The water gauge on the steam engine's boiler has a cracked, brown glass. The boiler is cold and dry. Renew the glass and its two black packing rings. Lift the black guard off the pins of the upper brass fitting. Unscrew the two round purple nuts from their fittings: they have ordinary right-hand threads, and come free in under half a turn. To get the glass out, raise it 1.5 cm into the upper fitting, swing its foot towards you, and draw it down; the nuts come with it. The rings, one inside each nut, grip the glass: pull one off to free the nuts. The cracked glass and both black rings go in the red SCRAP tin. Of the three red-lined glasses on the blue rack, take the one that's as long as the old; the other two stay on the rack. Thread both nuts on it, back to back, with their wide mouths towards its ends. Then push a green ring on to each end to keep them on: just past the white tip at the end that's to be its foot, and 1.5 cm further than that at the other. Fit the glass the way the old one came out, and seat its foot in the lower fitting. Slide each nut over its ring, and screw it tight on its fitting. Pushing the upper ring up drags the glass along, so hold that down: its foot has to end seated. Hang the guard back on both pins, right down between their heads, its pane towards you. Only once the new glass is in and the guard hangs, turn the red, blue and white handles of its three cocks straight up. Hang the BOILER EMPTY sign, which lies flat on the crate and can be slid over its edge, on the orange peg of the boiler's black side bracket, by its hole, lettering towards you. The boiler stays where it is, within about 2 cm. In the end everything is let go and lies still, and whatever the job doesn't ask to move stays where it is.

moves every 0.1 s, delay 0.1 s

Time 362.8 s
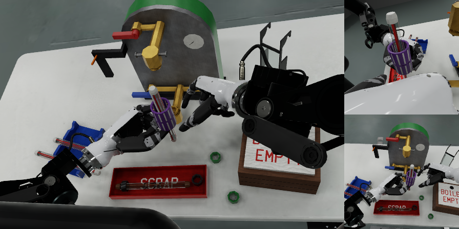C554 R478630338412547494504519598050e556555279 L467635338597478494506501600013e357626290

R511505502504496493500e504502496 L498502501501501503491
R510508501503496493500e503503498 L495505502501501505491
R511511500502496493500 L493506504501501506491
R510511500503496493500 L494507503501502506491
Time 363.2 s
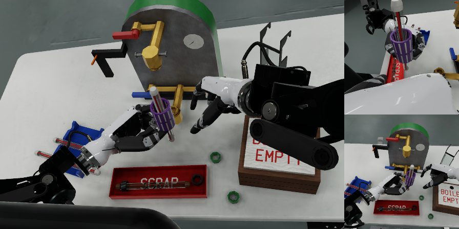C554 R482633337418556491498514599050e556555278 L465637339598483493507501600013e356625291

R508511501503496493493 L494506503501502506491
R506511500503496493493 L493506504501502506491
R506512500503495492500 L493506504501502506491
R506512500503495493500 L494507504501501506491
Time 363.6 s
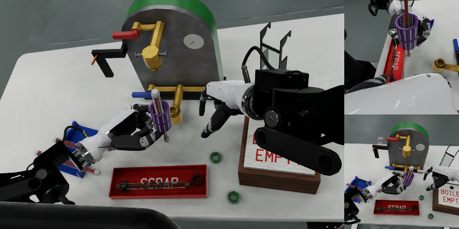C554 R485638337425565488493510599045e556555280 L463639340599491490510501599013e354622293

R505512501503496493495 L494507504501501506491
R504513501503496493495 L494506503501502507491
R504514500503495493500 L493506504502502507491
R504513500502496493500 L494506504502502506491
